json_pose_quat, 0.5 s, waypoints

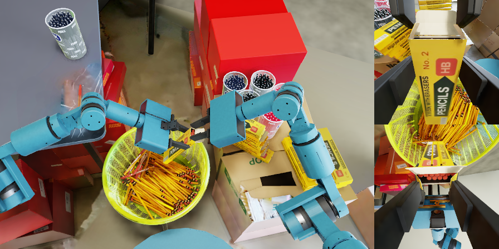R 475 -21 728, -2 75 -66, -100 0 4, 35. L 472 11 685, -2 -81 -59, -100 1 3, 49. Camera 61 -13 1507, 49 2 -87, 4 -100 0
{"right": {"position": [0.475, -0.021, 0.728], "rotation": [0.279, -0.639, 0.650, 0.302], "gripper": 0.035}, "left": {"position": [0.472, 0.011, 0.685], "rotation": [0.330, 0.632, -0.628, 0.312], "gripper": 0.049}}

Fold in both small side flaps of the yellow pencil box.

{"right": {"position": [0.475, -0.017, 0.724], "rotation": [0.281, -0.643, 0.646, 0.298], "gripper": 0.034}, "left": {"position": [0.473, 0.009, 0.686], "rotation": [0.332, 0.632, -0.626, 0.315], "gripper": 0.046}}
